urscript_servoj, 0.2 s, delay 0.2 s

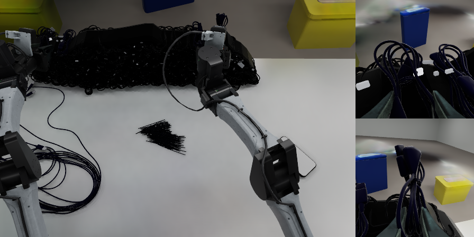R joints 26 156 143 10 42 -4, 688 -93 227, 96 -27 -4, -26 -96 10, 15. L joints 21 153 140 -5 32 9, 698 483 175, 94 -21 -27, -21 -98 3, 38. Camera 25 27 850, 51 1 -86, 1 -100 0
servoj([0.4617, 2.7214, 2.5031, 0.1725, 0.7295, -0.0726]) # right
rq_move(215) # right
servoj([0.3665, 2.6750, 2.4463, -0.0929, 0.5604, 0.1518]) # left
rq_move(157) # left

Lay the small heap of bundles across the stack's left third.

servoj([0.4646, 2.7483, 2.5063, 0.1672, 0.7331, -0.0909]) # right
rq_move(255) # right
servoj([0.3711, 2.6842, 2.4378, -0.0917, 0.5624, 0.1478]) # left
rq_move(255) # left
